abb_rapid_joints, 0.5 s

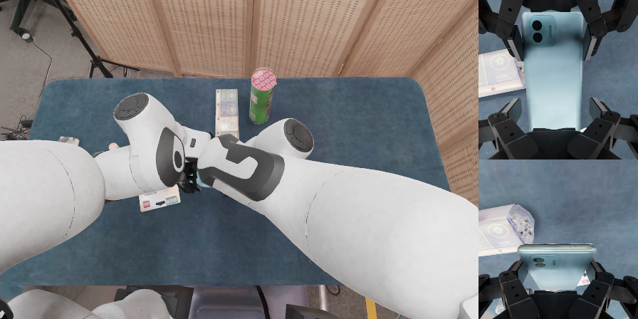R joints 16 9 22 -142 56 158 32, 393 85 122, 0 45 -89, -100 0 1, 72. L joints -16 -5 6 -156 -30 150 62, 392 154 122, -1 -26 -96, -100 1 1, 85. Camera 152 3 862, 37 7 -93, 15 -99 -1
T_ROB_R: MoveAbsJ [16.1,8.8,21.8,-142.0,55.5,157.7,31.9], vmax, fine, tool0;
T_ROB_R: g_MoveTo 71.7;
T_ROB_L: MoveAbsJ [-15.8,-4.9,6.0,-155.8,-29.9,149.7,61.8], vmax, fine, tool0;
T_ROB_L: g_MoveTo 84.6;

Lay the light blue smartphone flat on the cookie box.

T_ROB_R: MoveAbsJ [12.8,4.8,20.0,-145.5,50.2,153.5,26.7], vmax, fine, tool0;
T_ROB_R: g_MoveTo 31.9;
T_ROB_L: MoveAbsJ [-11.2,-12.9,6.1,-149.3,-19.7,136.0,54.1], vmax, fine, tool0;
T_ROB_L: g_MoveTo 85.0;
